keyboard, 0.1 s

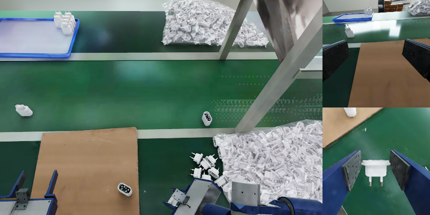R 57 783 128, -44 84 31, 56 -1 83, 43. L -358 703 176, -6 37 93, 100 4 5, 86. Camera 842, 2 85 52, 100 -3 0

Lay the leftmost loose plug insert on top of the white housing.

R> a28 r7 w11 i1 q1 x3
